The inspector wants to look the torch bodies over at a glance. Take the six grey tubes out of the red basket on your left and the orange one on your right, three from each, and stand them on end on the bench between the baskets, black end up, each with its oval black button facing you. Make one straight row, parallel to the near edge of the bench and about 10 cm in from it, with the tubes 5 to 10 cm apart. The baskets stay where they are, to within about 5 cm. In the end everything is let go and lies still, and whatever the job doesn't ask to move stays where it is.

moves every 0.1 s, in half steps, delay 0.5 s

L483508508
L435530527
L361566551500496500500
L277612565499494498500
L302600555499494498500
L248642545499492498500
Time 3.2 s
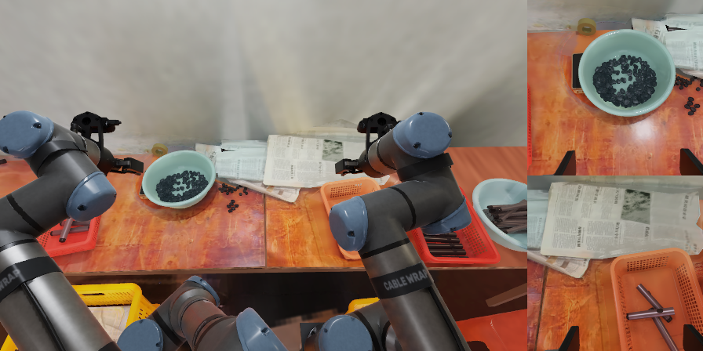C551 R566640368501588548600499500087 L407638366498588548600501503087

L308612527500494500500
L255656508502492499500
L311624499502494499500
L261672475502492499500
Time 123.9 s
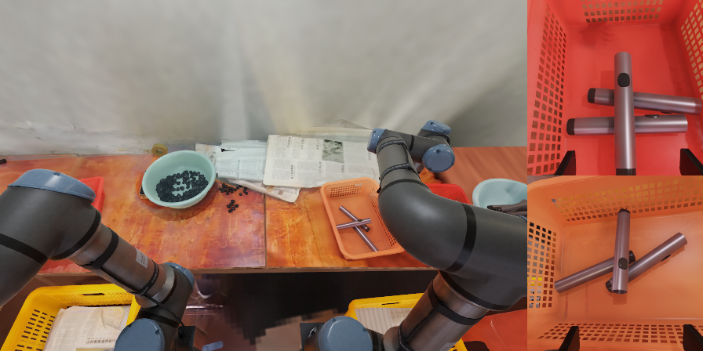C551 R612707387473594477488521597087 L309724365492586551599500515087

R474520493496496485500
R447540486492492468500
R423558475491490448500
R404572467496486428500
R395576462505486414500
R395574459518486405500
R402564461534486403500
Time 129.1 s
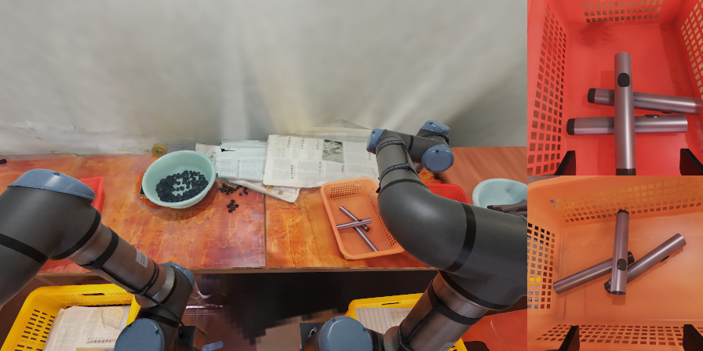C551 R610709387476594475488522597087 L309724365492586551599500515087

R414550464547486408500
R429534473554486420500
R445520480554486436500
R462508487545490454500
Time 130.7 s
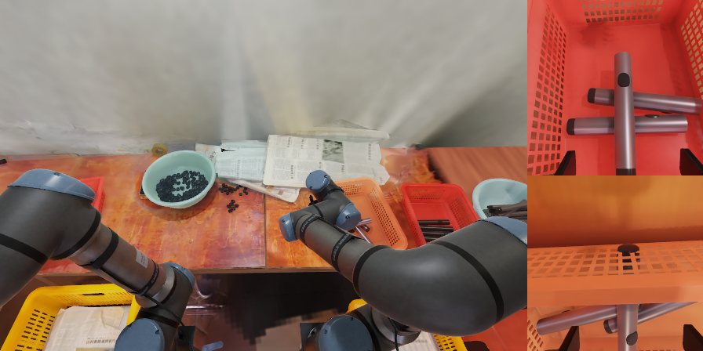C551 R585724377554584505490500600087 L309724365492586551599500515087

R510500502486504511500
R521498506473506524500
R533492512460510540500
R549482519451512557500
R565468527450512574500
R583452533455514588500
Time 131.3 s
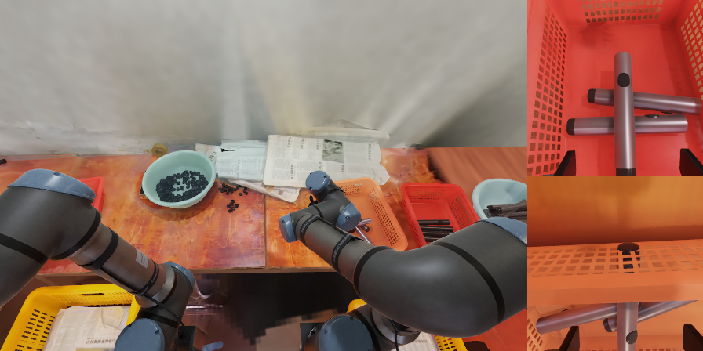C551 R585724377554584505490500600087 L309724365492586551599500515087

R598436539467514596500
R611424542481514598500
R615418541495514592500
R607422534505514579500
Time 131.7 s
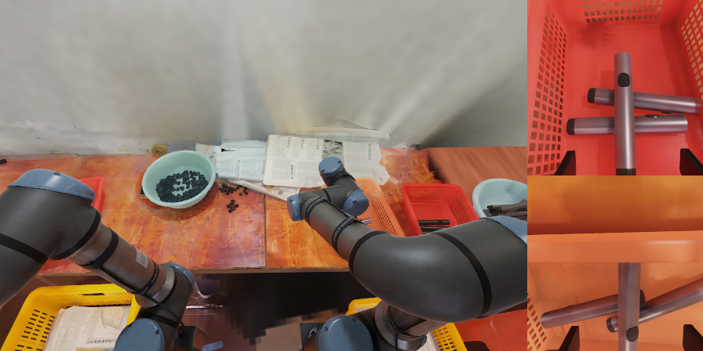C551 R589723379541591490493514599087 L309724365492586551599500515087

R588436526509510559500
R559456516507508538500
R534474511505504522500
R518488506502502512500
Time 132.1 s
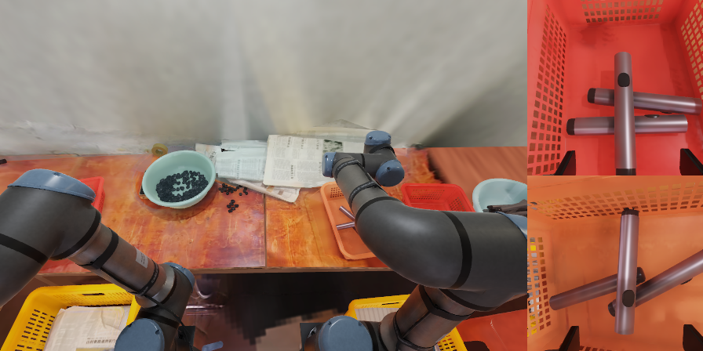C551 R600716383504596473490527596087 L309724365492586551599500515087

R508494504502502506500
hold
hold
hold
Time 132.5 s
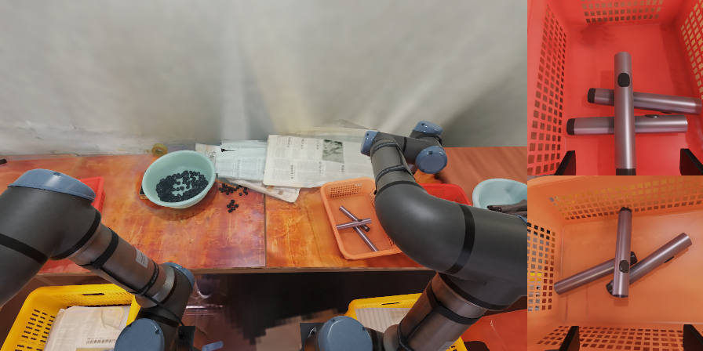C551 R611708386476594476488522597087 L309724365492586551599500515087

hold
hold
hold
hold
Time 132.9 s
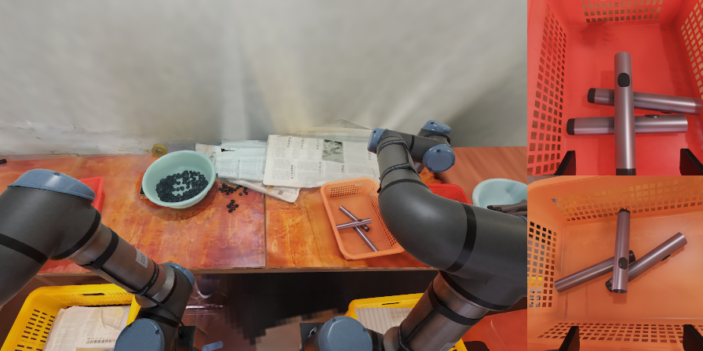C551 R612707387473594477488521597087 L309724365492586551599500515087

hold
R490506498496498495500
R472520491495496484500
R446540484492492468500
R421558476491490448500
R402570468496488428500
R395576462505486414500
R395572459518486405500
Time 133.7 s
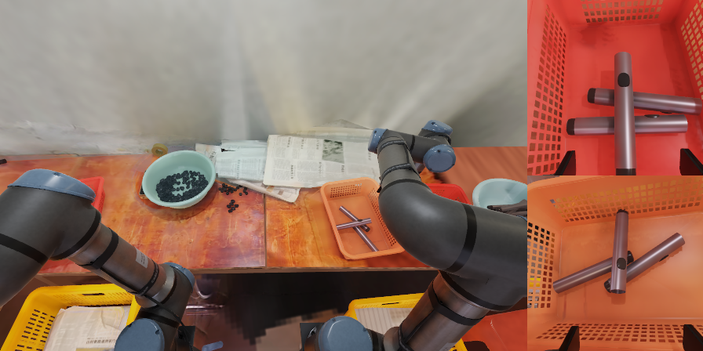C551 R612708387474594477488521597087 L309724365492586551599500515087

R403562460533486404500
R415548466547486408500
R429532473554486420500
R444518478554488436500
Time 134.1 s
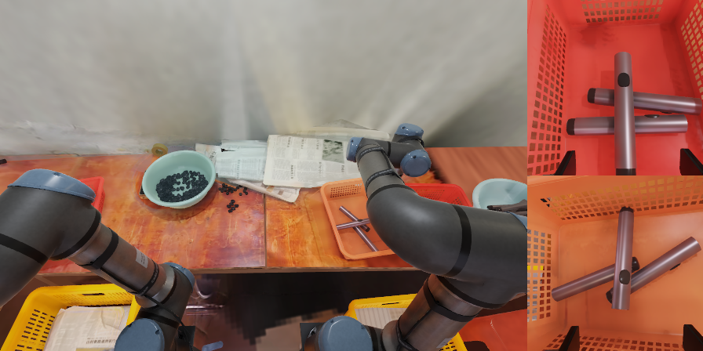C551 R603714384492596473489527596087 L309724365492586551599500515087

R460508486545490454500
R475502492531492472500
R486500496520494484500
R494498499511496491500
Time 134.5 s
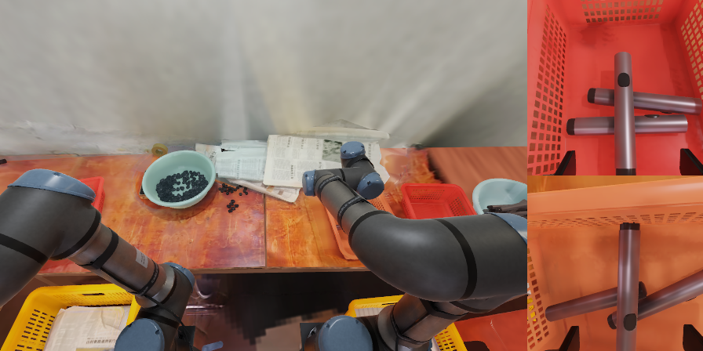C551 R590723379536592486493518598087 L309724365492586551599500515087

R499498498505498496500
hold
hold
hold
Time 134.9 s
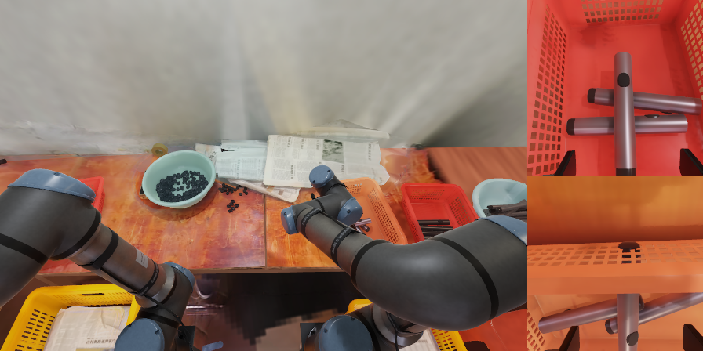C551 R585724377553585503491502600087 L309724365492586551599500515087

hold
hold
hold
hold
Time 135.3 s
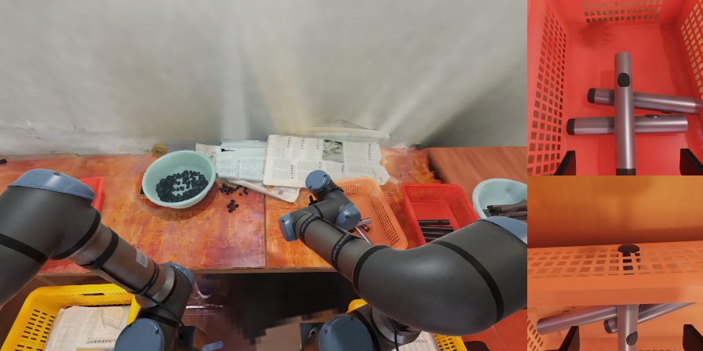C551 R585724377554584505490500600087 L309724365492586551599500515087

R504500502497502503500
R509500505488504510500
R520498509474506521500
R533494512460510540500
R549484519451512557500
R565468527450514574500
R583452533455514588500
R598436539467514596500
R611424542482514599500
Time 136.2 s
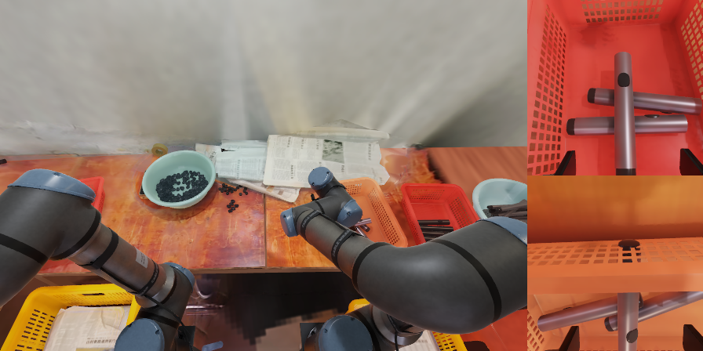C551 R586724378550587499492507599087 L309724365492586551599500515087

R615418541496514593500
R609422536504514581500
R587436528508512561500
R559456519507508541500
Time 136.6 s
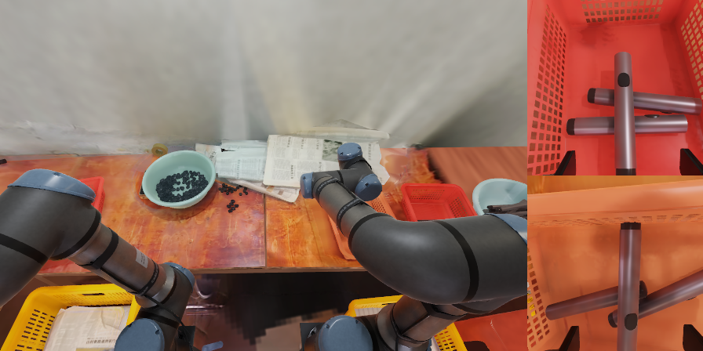C551 R593721380526594479493524597087 L309724365492586551599500515087

R536474512506506523500
R518486506504502512500
R508494504502502506500
R503498503
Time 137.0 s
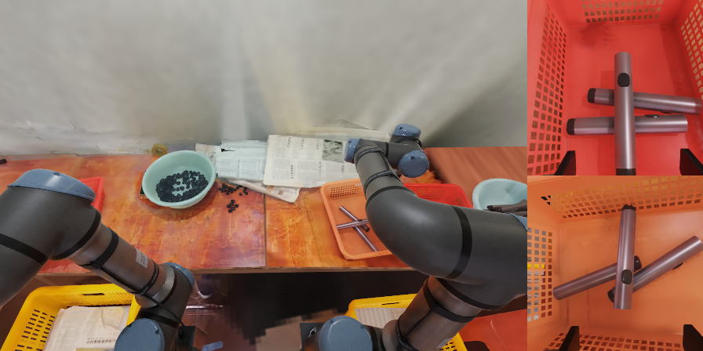C551 R606712385487595473488525596087 L309724365492586551599500515087

hold
hold
hold
hold
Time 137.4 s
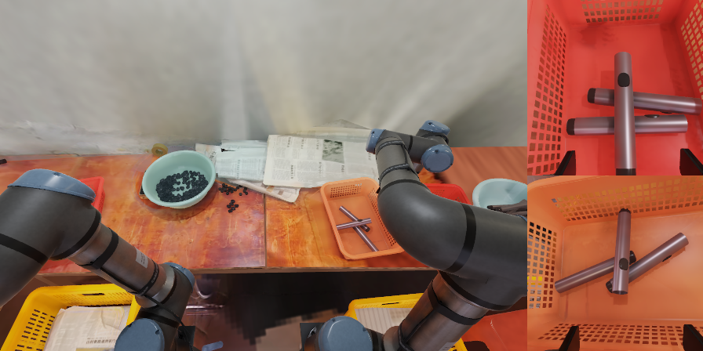C551 R612707386474594476488521597087 L309724365492586551599500515087

hold
hold
R493506498499498496500
R472520494496496485500
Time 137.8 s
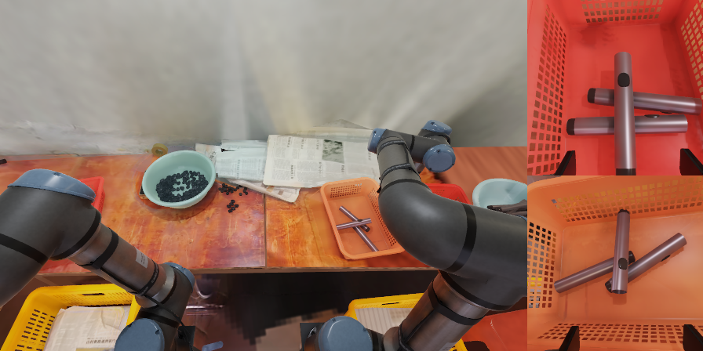C551 R612707387473593477488521597087 L309724365492586551599500515087

R445538486492492468500
R419556476491490448500
R397570468496488428500
R387578463505486414500
R388576460518486405500
R395566459533486404500
R409552463545486409500
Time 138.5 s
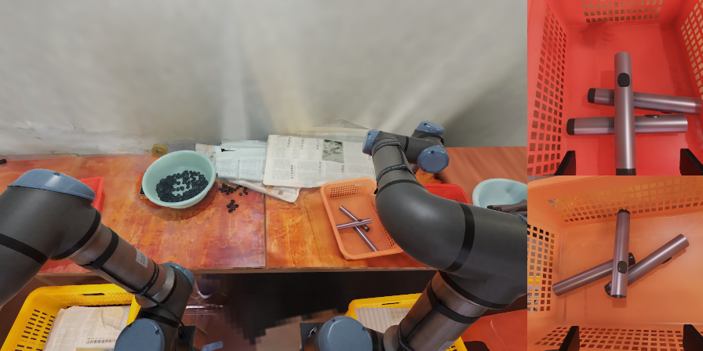C551 R609710386478594475488523597087 L309724365492586551599500515087

R424536469554486420500
R441522475554488436500
R459512484546490455500
R477504490531492472500
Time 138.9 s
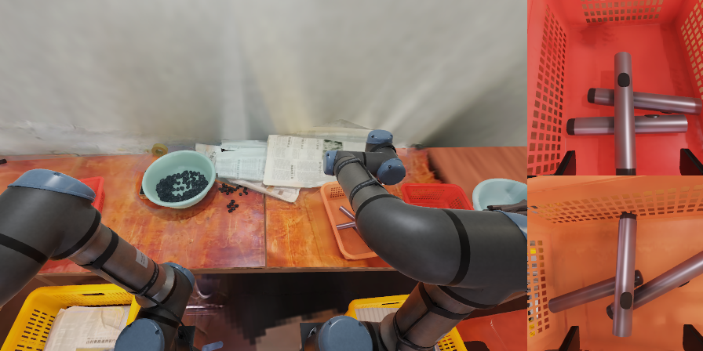C551 R594720382517595476492526596087 L309724365492586551599500515087

R488500494520494484500
R495498497511496491500
R499498498506498495500
hold
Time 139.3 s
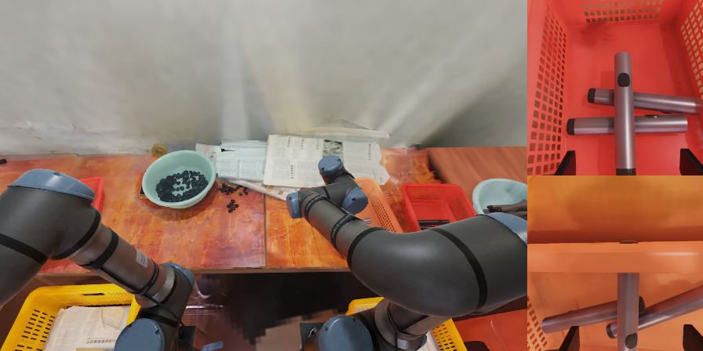C551 R585724378545589494493511599087 L309724365492586551599500515087

hold
hold
hold
hold
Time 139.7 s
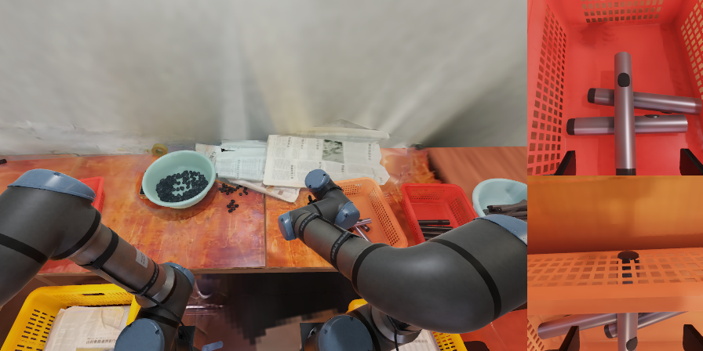C551 R583725377553585505490501600087 L309724365492586551599500515087

hold
R503500500495502504500
R511500504486504511500
R522496508472506523500
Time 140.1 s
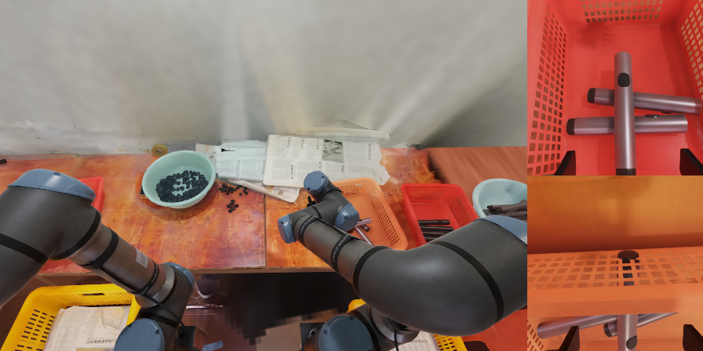C551 R583725377554584506490500600087 L309724365492586551599500515087

R536490512459510538500
R552480520451512557500
R570466529450512574500
R587450535455514588500
R604434539467514596500
R616422542481514598500
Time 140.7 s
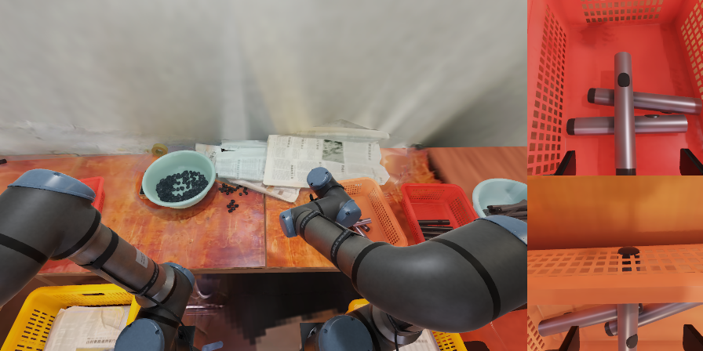C551 R585724378549587498492507599087 L309724365492586551599500515087

R621416538496514591500
R615420533505512579500
R593436525509510559500
R562456517507508538500
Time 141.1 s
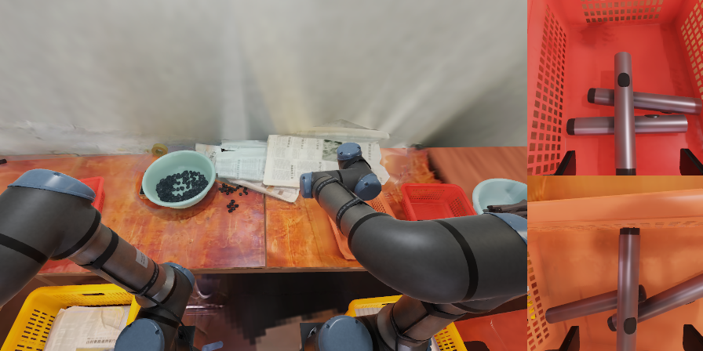C551 R594720381520595476492526596087 L309724365492586551599500515087

R536474509505504522500
R518488506503502510500
R507496502
hold
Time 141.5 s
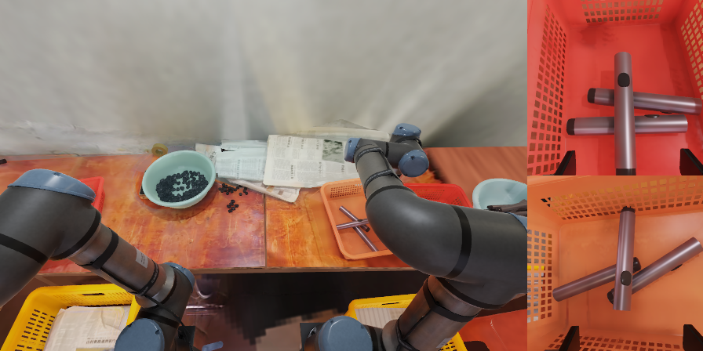C551 R608710385483595474488525596087 L309724365492586551599500515087

hold
hold
hold
hold
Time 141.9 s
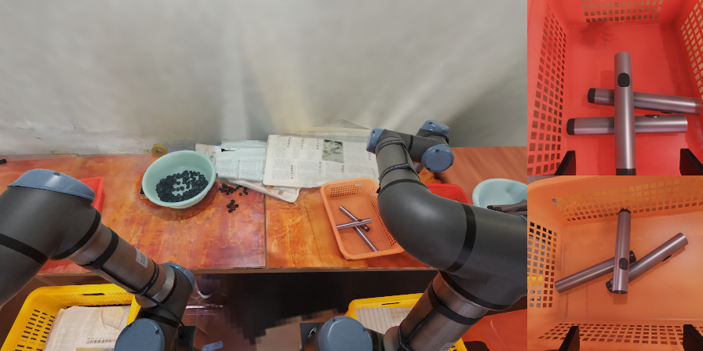C551 R612707387474594476488521597087 L309724365492586551599500515087

R492506499499500496500
R472520494496498485500
R447538486492494468500
R423556478491490448500
R402570468496488428500
R395576462505486414500
R395572459518486405500
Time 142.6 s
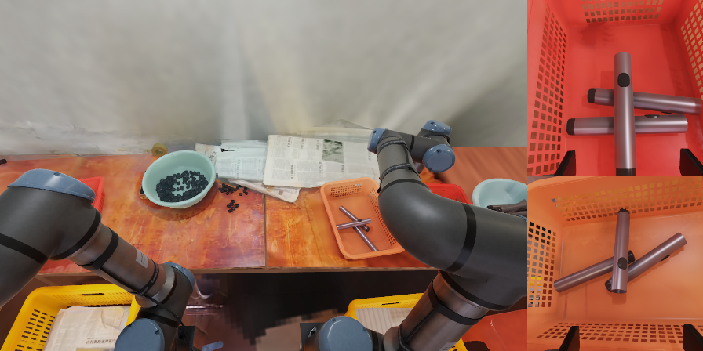C551 R612708387474594476488521597087 L309724365492586551599500515087

R403562460533486404500
R414548464547486408500
R428534471554486420500
R444520478554488436500
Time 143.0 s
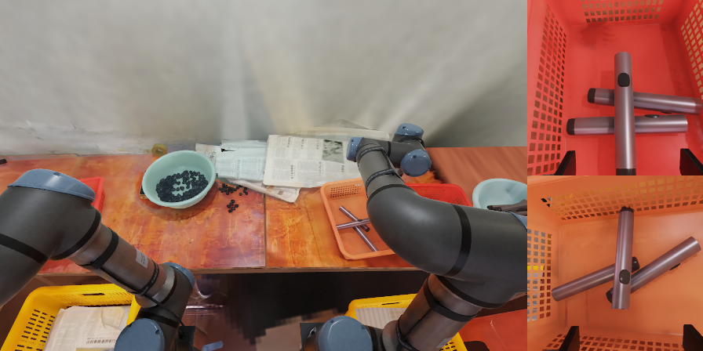C551 R602715384497596472490527596087 L309724365492586551599500515087

R460510486546490455500
R478502492531492472500
R489500496520496484500
R496498498511498491500
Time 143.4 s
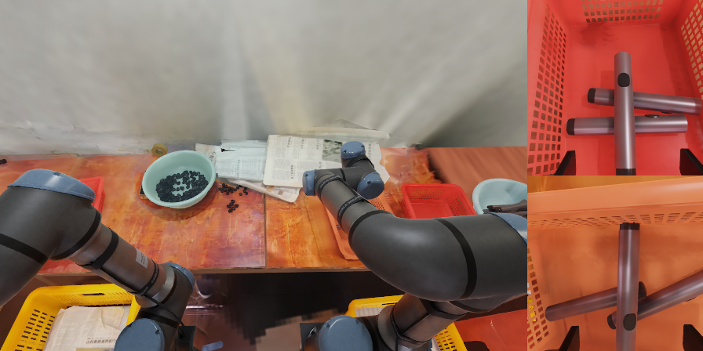C551 R590723379536592485493518598087 L309724365492586551599500515087

R499498498505498496500
hold
hold
hold
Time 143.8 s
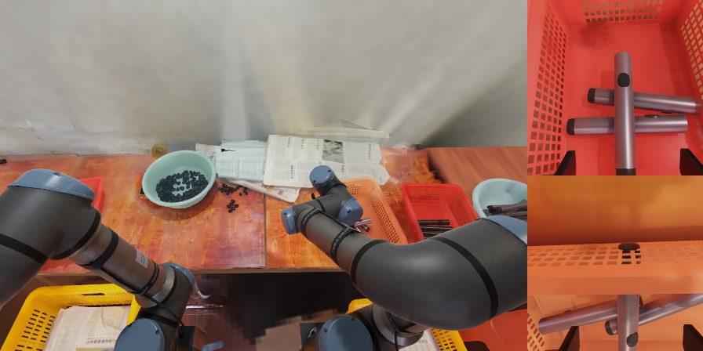C551 R585724378552585503491502600087 L309724365492586551599500515087

hold
hold
hold
R503500500497502503500
